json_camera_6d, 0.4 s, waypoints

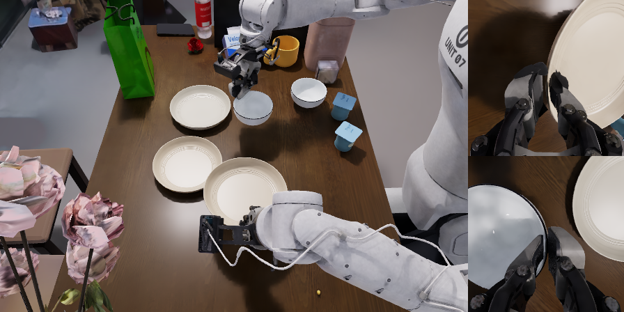R 13 -175 1018, -24 87 44, -75 -45 49, 4. L 24 159 755, -30 21 93, 2 -97 23, 3. Camera 819, 0 -61 -79
{"right": {"position": [0.013, -0.175, 1.018], "rotation": [-0.622, 0.206, -0.756, -0.745, -0.452, 0.490], "gripper": 0.004}, "left": {"position": [0.024, 0.159, 0.755], "rotation": [-0.953, -0.089, -0.290, 0.021, -0.973, 0.230], "gripper": 0.003}}

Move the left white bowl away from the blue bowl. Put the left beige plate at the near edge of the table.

{"right": {"position": [0.015, -0.138, 1.064], "rotation": [-0.625, 0.209, -0.752, -0.746, -0.443, 0.497], "gripper": 0.000}, "left": {"position": [0.063, 0.118, 0.788], "rotation": [-0.958, -0.208, -0.197, 0.163, -0.961, 0.222], "gripper": 0.000}}
